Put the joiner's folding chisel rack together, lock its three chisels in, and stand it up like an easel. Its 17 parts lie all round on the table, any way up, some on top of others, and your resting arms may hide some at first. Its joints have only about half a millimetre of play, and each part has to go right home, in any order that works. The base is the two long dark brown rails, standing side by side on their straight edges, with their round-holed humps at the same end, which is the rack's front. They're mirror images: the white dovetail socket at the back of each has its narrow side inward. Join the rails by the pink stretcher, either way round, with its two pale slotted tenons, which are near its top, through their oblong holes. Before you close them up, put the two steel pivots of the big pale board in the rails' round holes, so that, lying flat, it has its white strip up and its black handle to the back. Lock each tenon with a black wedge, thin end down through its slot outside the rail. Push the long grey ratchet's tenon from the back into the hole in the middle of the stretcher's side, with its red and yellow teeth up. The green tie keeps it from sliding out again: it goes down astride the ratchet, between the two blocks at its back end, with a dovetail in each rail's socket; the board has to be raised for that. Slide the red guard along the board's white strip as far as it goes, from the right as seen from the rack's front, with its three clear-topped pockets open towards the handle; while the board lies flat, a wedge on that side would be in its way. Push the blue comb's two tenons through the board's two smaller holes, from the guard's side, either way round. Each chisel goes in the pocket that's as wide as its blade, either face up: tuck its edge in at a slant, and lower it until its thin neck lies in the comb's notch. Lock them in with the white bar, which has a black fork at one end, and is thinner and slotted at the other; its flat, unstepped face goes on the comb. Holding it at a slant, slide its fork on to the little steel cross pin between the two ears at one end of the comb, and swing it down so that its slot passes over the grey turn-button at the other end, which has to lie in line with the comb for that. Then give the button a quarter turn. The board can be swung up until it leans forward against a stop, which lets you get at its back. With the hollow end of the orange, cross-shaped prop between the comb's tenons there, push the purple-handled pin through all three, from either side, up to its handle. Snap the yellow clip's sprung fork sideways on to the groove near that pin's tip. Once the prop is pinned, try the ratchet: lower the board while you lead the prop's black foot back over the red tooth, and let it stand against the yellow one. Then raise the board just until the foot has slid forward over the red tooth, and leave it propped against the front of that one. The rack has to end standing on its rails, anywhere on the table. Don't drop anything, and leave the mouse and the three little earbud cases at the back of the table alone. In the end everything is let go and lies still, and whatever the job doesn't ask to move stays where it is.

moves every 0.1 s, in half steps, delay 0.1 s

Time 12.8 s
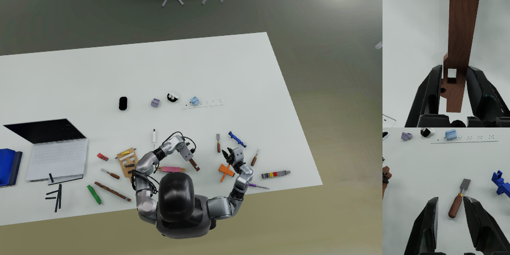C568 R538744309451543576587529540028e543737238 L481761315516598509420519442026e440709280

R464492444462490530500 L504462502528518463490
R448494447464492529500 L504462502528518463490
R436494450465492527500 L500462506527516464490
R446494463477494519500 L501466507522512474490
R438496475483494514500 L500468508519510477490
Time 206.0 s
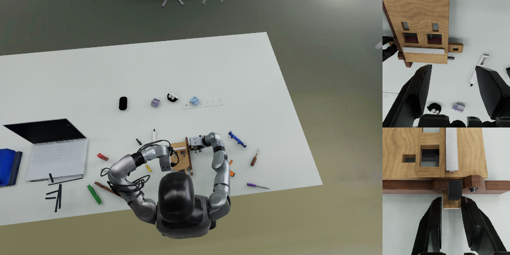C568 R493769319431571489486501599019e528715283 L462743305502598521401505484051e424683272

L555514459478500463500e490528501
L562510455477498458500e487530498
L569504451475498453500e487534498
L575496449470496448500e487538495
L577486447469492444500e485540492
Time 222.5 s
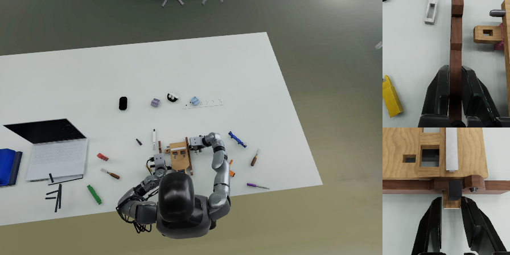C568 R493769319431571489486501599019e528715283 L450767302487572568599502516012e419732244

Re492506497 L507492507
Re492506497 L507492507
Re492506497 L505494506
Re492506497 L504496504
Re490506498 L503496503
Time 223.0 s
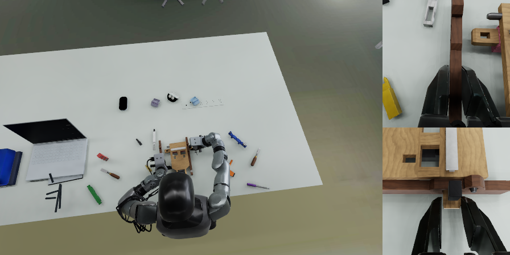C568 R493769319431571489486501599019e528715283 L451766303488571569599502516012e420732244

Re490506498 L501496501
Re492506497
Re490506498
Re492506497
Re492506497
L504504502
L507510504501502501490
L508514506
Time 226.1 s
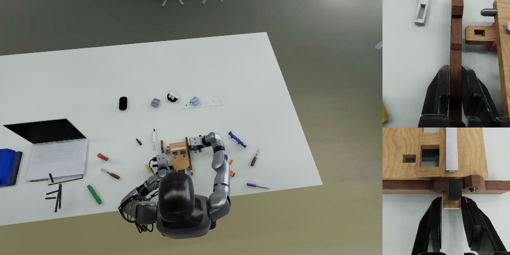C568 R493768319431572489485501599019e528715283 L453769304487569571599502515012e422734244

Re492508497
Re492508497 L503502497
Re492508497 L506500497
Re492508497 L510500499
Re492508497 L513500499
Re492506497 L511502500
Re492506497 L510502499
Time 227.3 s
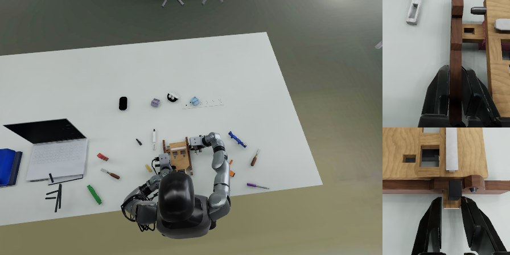C568 R493768319431571490486501599019e528715283 L456769304487569571599503516012e424735245

Re492506497 L503502497
Re492506497 L503502497
Re492506497 L503502497
Re492506497 L503502497
Re490506498 L503502497
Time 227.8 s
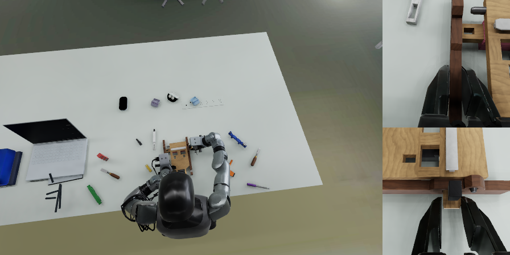C568 R493769319431571490486501599019e528715283 L456769304487569571599503516012e424735245

Re490506498 L503502497
Re490506498 L503502497
Re490506498
Re490506498
Re492506497
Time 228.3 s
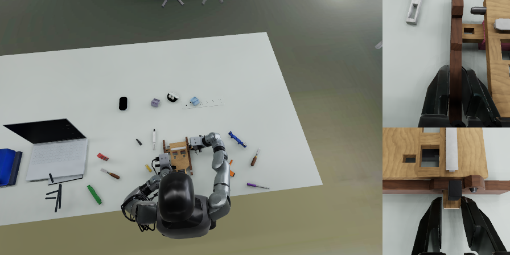C568 R493768319431571490486501599019e528715283 L456769304487569571599503516012e424735245

L501500499500502500514
L501500499500500500508
hold
L494494505
L494494505
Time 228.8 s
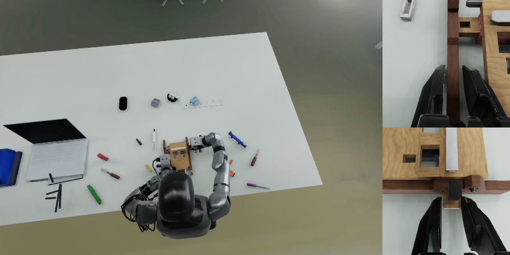C568 R493768319431571490486501599019e528715283 L458770303489570570599503513019e424735245

L494494505
L494470497
L496448487
Re492506497 L481434480501504499540
Re492506497 L465436478500510500540
Re492508497 L443448483499520501530
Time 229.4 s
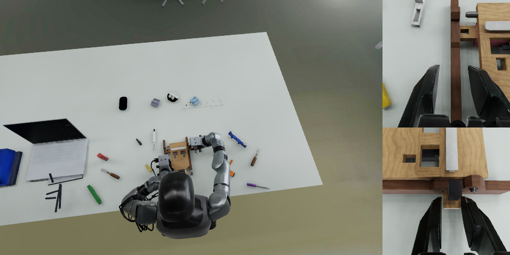C568 R493768319431571490486501599019e528715283 L454761300489570571599504511052e420730244

Re492508497 L440460488499532499511
Re492508497 L452472496500526497500
Re492508497 L466474507502530496500
Re492508497 L481476515503536494500
Re492508497 L471482519503540500500
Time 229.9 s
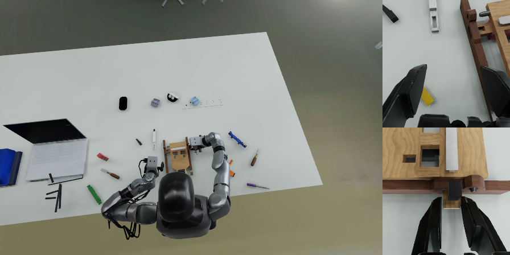C568 R493768319431572489486501599019e528715283 L444757297506572569599504487063e408714238

Re492508497 L480484522501542499500
Re492508497 L481486526503542503500
Re492508497 L481488526503542503500
Re492508497 L482490525503542503500
Re492508497 L478490526503542506500
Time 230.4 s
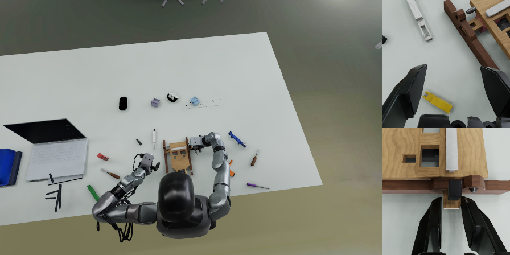C568 R493768319431572489486501599019e528715283 L442756300531573560589500454063e405704237

Re492508497 L479492525501542507500
Re492508497 L480496522500542508500
Re492508497 L480498519500542506500
Re492508497 L477498519500542506500
Re492506497 L478498521500542506500
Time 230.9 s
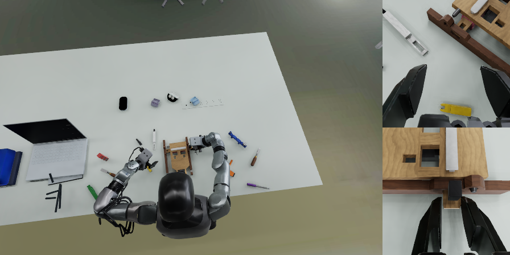C568 R493768319431571489486501599019e528715283 L442756303548574547570500429063e406705241

Re492506497 L480498522501542507500
Re492506497 L485504522501542507500
Re492506497 L484506524501542507500
Re492506497 L496514525500542506500
Re492506497 L502520528500542506500
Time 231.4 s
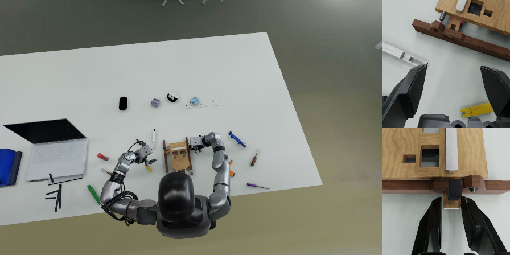C568 R493768319431571489486501599019e528715283 L442757307561575527541500409063e409710249

Re492506497 L513526526500532506500
Re492506497 L511526523501520507500
Re492506497 L507520519503510506500
Re492506497 L506512521506508503500
Re492506497 L505506520504506502500
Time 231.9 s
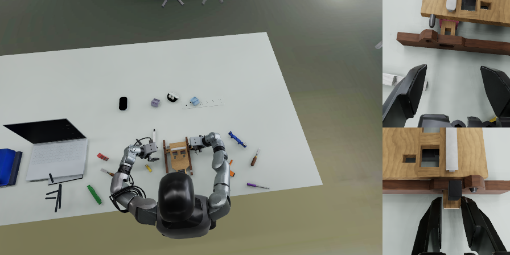C568 R493768319431571489486501599019e528715283 L447764310563576511520498402063e415716259

Re492506497 L502502520504504502500
Re492506497 L504500519504504502500
Re492506497 L504500519506504500500
Re492506497 L504500519506502500500
Re492506497 L502498517506502500500
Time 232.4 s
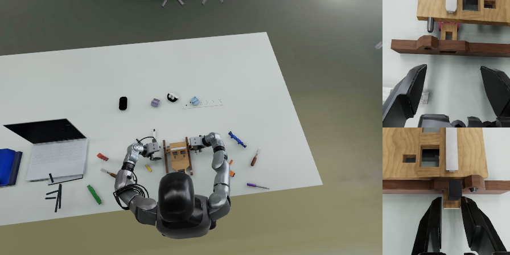C568 R493768319431571489486501599019e528715283 L450767311564577508515498401063e418718262

Re492506497 L499494517
Re492506497 L497490514
Re492506497 L494488514
Re492506497 L495488513
Re492506497 L495488513
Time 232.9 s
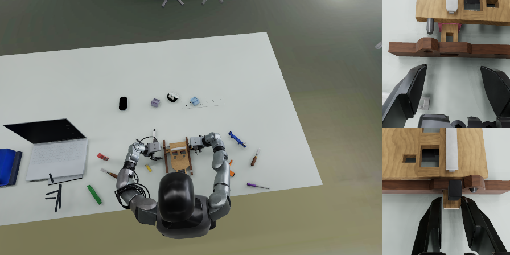C568 R493768319431571489486501599019e528715283 L451767312564577507513498401063e419719263

Re492506497 L494488514506498500500
Re492506497 L494488514
Re492506497 L494488514506498500500
Re492506497 L497488514506498500500
Re492506497 L497486514506498500500
Re492506497 L497490511
Re492506497 L497492508
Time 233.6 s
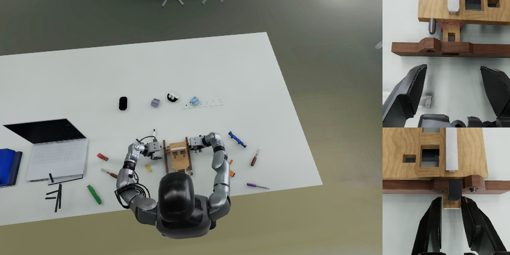C568 R493768319431571489486501599019e528715283 L450767312564577507513498401063e420718263

Re492506497 L497492508
Re492506497 L497490508
Re492506497 L497492508
Re492508497 L497492508
Re492508497 L495492510
Re492508497 L495492510
Re492508497 L495492510
Re492508497 L497492508
Re492508497 L497492508
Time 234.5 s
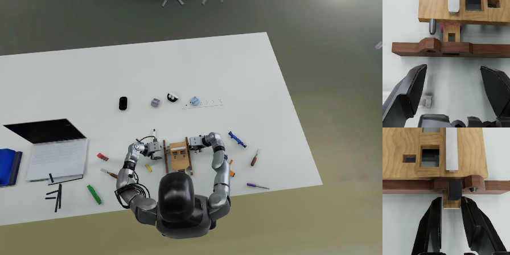C568 R493768319431571489486501599019e528715283 L450767312563577507513498401063e420718263

Re492508497 L498492507
Re492508497 L497492506
Re492508497 L497492506
Re492508497 L496494507
Re492508497 L496494507
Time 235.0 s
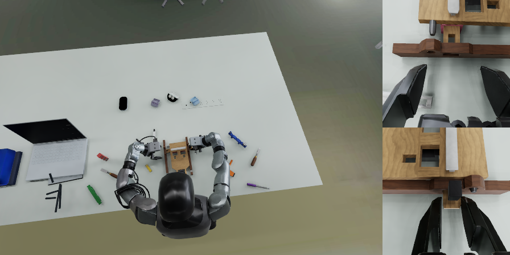C568 R493768319431572489486501599019e528715283 L450767312563577507513499401063e419718263

Re492508497 L496494507
Re492508497 L498494507
Re492508497 L498494507
Re492508497 L498494507
Re492508497 L498494507
L508498509
L517506509
L521506508
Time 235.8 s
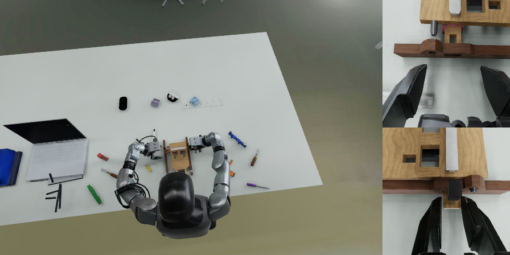C568 R493768319431571489486501599019e528715283 L452767313564577508514499401063e420718264

L517504506
Re492506497 L514500506
Re492506497 L515498505
Re492506497 L515498505
Re492506497 L517498503
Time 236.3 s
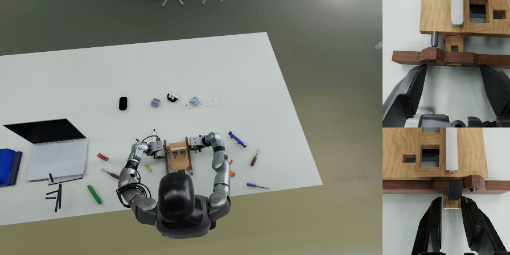C568 R493768319431571489486501599019e528715283 L455768314563577508514499401063e421719264

Re492506497 L518496505
Re492506497 L518496505
Re492506497 L518496505
Re492506497 L518496505
Re492506497 L517496503
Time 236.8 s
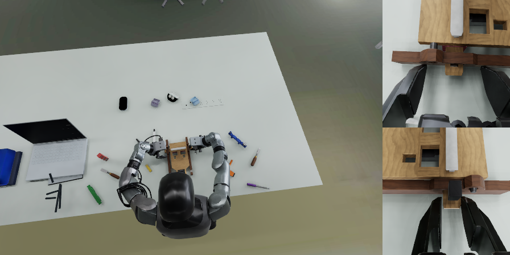C568 R493768319431571489486501599019e528715283 L458768314563577508514499401063e422719265

Re492506497 L514496503503500497500
Re492506497 L514494503
Re492506497 L514494503502502496500
Re492506497 L513494502
Re490506498 L511494503
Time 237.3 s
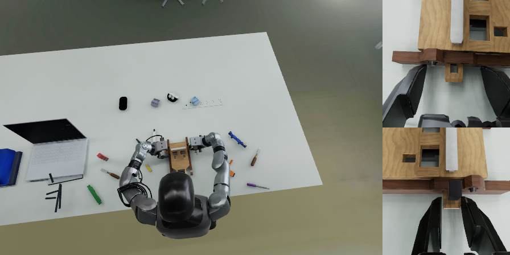C568 R493768319431571489486501599019e528715283 L459768314563577509515499401063e422720265

Re490506498 L510494502
Re490506498 L510494502
Re490506498 L510494502
Re490506498 L510494502
Re490506498 L510494502
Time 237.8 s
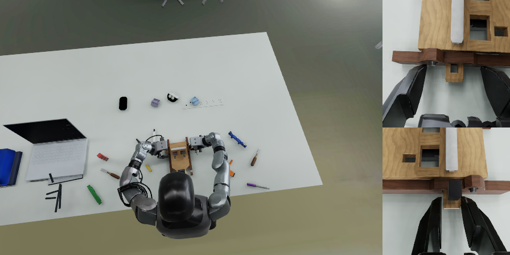C568 R493768319431571490486501599019e528715283 L459768315563577509515499401063e422720265

Re490506498 L510494502
Re490506498 L510494502
Re490506498 L510494502
Re490506498 L508494500
Re490506498 L507494502
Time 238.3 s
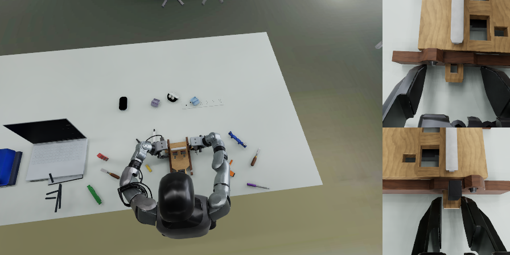C568 R493768319431571490486501599019e528715283 L460768315563577509515499401063e422720265

Re490508498 L507494502
Re490508498 L507494502
Re490508498 L507494502
Re490508498 L507494502
Re490508498 L507496502
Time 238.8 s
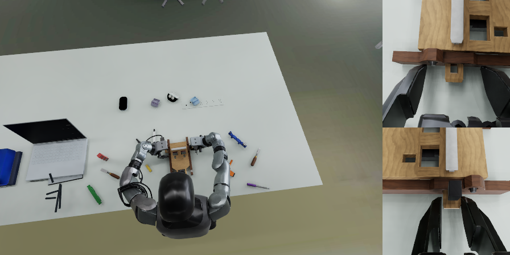C568 R493768319431571490486501599019e528715283 L460768315563577509514500401063e422720265

Re490508498 L507494502
Re490508498 L507496502
Re490508498 L506496500
R497500500e490508498 L506496500
R497500500 L482484498500500500500
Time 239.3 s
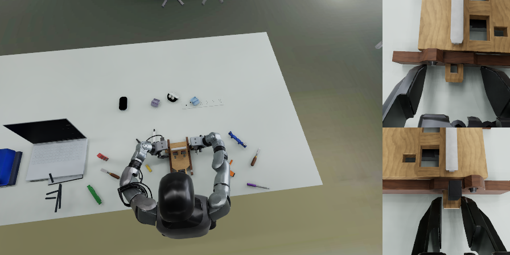C568 R494768319431572489486501599019e528715283 L460768315563577509514500401063e422719265

R496500501 L458474496501500501500
R494500500 L435466490501500507500
L423464485502500514500
L431466482502502514500
L430468481502506517500
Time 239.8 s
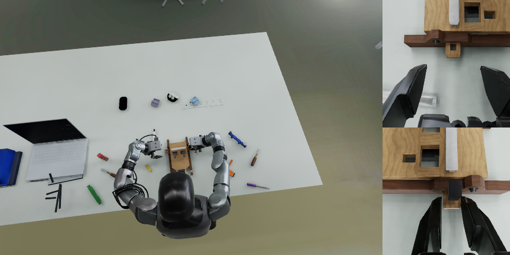C568 R493768319431572489486501599019e527715283 L450761313560580509511503401063e417715262

L427470481504506519500
L419468481505506523500
L441480487502504517500
L437484488504506524500
L424488486507510534500
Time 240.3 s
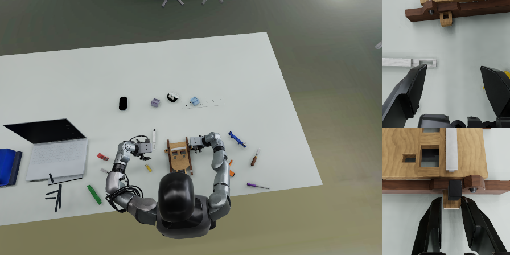C568 R493768319431571489486501599019e527715283 L437755309550586508503507400063e412708258

L431492488506506530500
L438498487506510530500
L431500488507510537500
L417500485510514546500
L420502485510514546500
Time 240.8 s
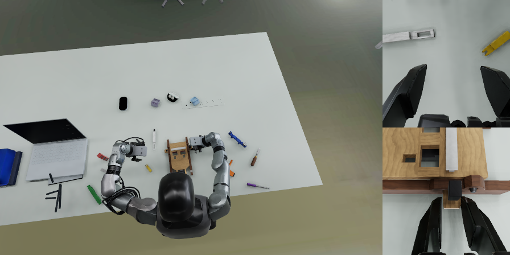C568 R493768319431571489486501599019e527715283 L423753306528595510489514402063e409704254

L421502486510514546500
L421504486510514546500
L418504486511514547500
L418502486511514547500
L418502486511514547500
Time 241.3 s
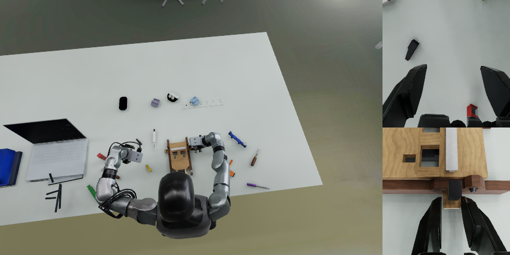C568 R493768319431571489486501599019e527715283 L409753304499598518471517406063e407700250

L420500485511514547500
L417498485511514547500
L418498486511514547500
L416496486513514548500
L416496486513514548500
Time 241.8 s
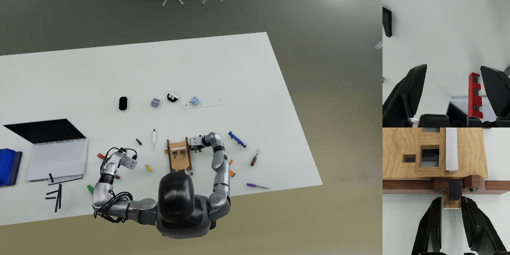C568 R493768319431571489486501599019e527715283 L396754302473592529452513413063e406697245

L417494488511514547500
L421494489510512543500
L432494489509508536500
L440494488509506530500
L447494490508504526500
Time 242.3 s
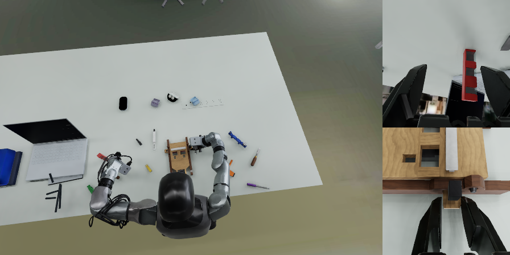C568 R493768319431571489486501599019e527715283 L385755301457581539441507419063e406695241

L449494490505502523500
L455492490505500520500
L456494489504500519500
L456494489502500517500
L456492489502500517500
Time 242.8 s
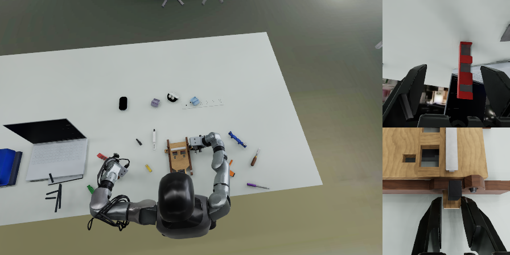C568 R493768319431571489486501599019e527715283 L380756300451575544437504423063e406696240

L458494487502498517500
L465494489502498514500
L471490492502496511500
L475490491500496508500
L476492489500496508500
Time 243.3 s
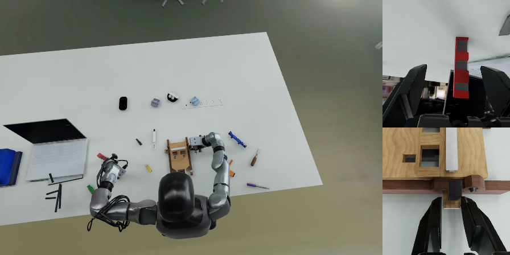C568 R493768319431571489486501599019e527715283 L378756300449572546436503424063e406696240

L476492489500496508500
L476492489500496508500
L478492491500496508500
L478492491500496508500
L480492494498496507500
L482492492500498506500
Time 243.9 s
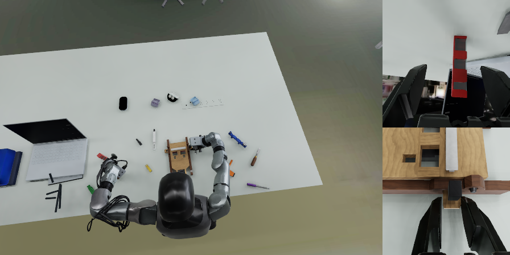C568 R493768319431571489486501599019e527715283 L377756299447572546436502423063e406696240

L483494494
L486494494
L485492495500498506500
L485492495500496506500
L486494494500496506500
L486494494
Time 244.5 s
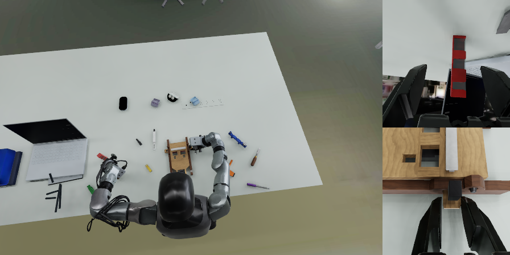C568 R493768319431571489486501599019e527715283 L377756299447572545436501423063e406696240

L486494497
L486494494
L486494494
L486494494
L485492495
L480490494500494503500
L475490491500492503500
L472488491500490503500
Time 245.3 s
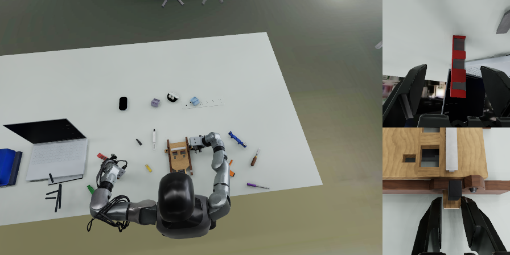C568 R493768319431571489486501599019e527715283 L376756299447572545436501423063e406696240

L476488492501492504500
L480490494501494504500
L483490494501494504500
L483490494501494504500
L483492494501494504500
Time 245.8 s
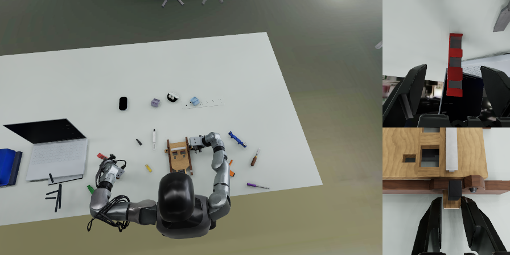C568 R493768319431571489486501599019e527715283 L375756299446572544438501422063e406696240

L485492495
L486492494
L486492494
L486492494
L486492494
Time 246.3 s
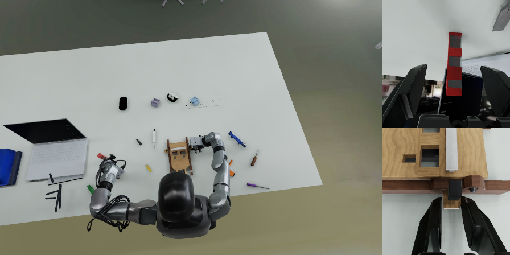C568 R493768319431571489486501599019e527715283 L375756299446572544438501421063e406696240

L486492494
L486492494
L486492494
L474496502
L469500510
L467502512
L469500510
L474498508
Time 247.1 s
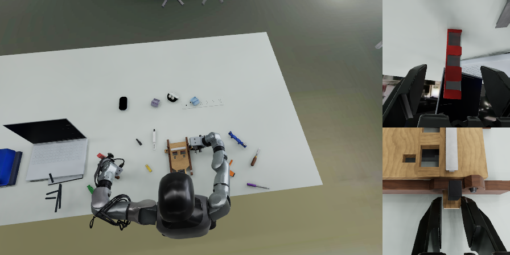C568 R493768319431571489486501599019e527715283 L371757301445572543440502420063e406698242

L476498506
L477498505
L479500506
L476500506
L480498502
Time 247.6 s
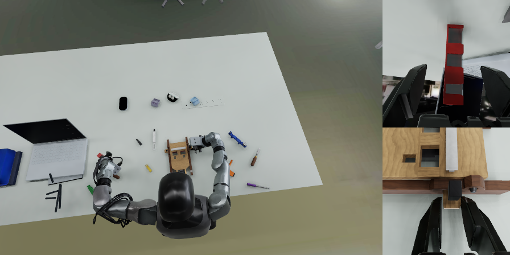C568 R493768319431571489486501599019e527715283 L369758303445572543440502420063e406701244

L484496498
L489494497
L490494498
L490494498
L490496498
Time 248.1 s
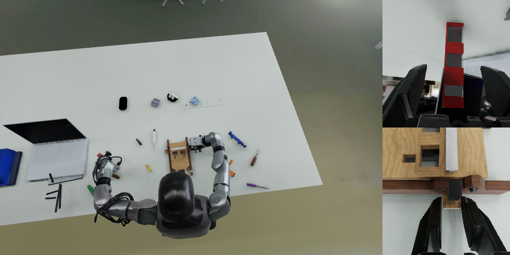C568 R493768319431571489486501599019e527715283 L368758303445572543440501420063e406702245

L493496498
L493496498
L493494498
L492494497
L492494497
L490494498
L490494498
L489494497
L492496497
L492494497
L496496498
L501498499
